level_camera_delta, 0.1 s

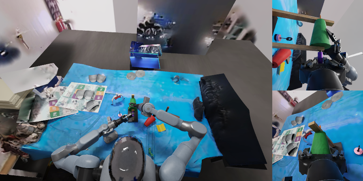R -4 1023 625, -43 72 55, 86 50 2, 78. L 10 1015 526, 88 -22 42, -24 -97 0, 19. Camera 1242, 2 79 62, 100 -3 0

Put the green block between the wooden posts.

R500500500500500500499 L500500505500500500487
